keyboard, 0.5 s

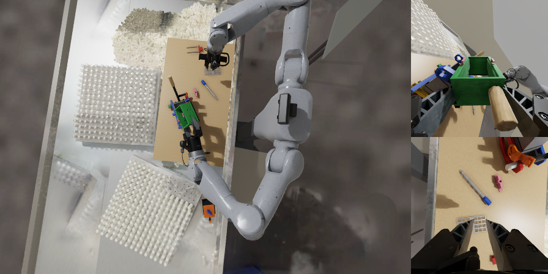R 27 999 437, -14 97 -21, -99 -13 6, 23. L -73 925 140, -20 13 97, 52 -82 22, 70. Camera 1167, 0 100 7, 100 0 0

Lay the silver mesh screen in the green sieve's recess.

R> d13 f15 w22 i9 q4 l6 L> x41
